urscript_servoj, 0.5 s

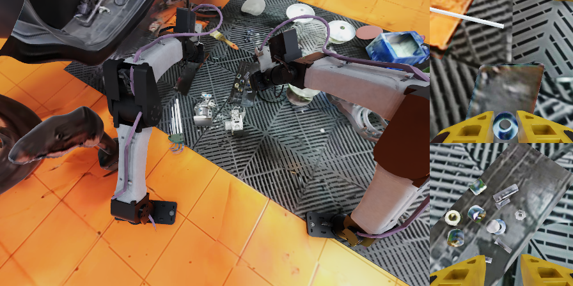R joints 27 127 95 -21 -1 -2, 501 -54 66, 53 28 -80, 48 -88 0, 28. L joints -10 149 126 -26 -3 -2, 645 205 45, 66 -6 -75, -12 -99 -2, 17. Camera 75 68 565, 30 5 -95, 7 -100 -3
servoj([0.4651, 2.2217, 1.6619, -0.3716, -0.0182, -0.0288]) # right
rq_move(180) # right
servoj([-0.1741, 2.5958, 2.2064, -0.4547, -0.0565, -0.0280]) # left
rq_move(209) # left

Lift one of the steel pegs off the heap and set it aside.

servoj([0.4653, 2.2292, 1.6839, -0.3508, -0.0331, -0.0394]) # right
rq_move(178) # right
servoj([-0.1698, 2.5978, 2.2221, -0.4357, -0.0277, -0.0250]) # left
rq_move(255) # left
